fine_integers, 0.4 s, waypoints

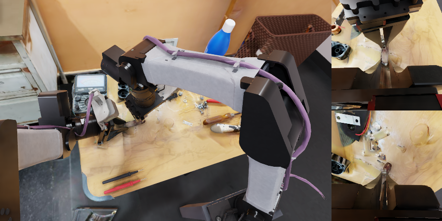R 332 -10 31, 8 -21 -98, -93 -37 0, 9. L 322 39 18, 11 -96 -27, -99 -12 0, 19. Camera 92 72 554, 40 -28 -87, -30 -94 16
33230,-1029,3052,24888,-16804,2769,930,32220,3930,1784,15041,-13361,11418,1861

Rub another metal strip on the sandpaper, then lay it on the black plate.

32512,-4004,941,24220,-16340,2858,0,32205,3824,1499,15195,-13374,11314,740
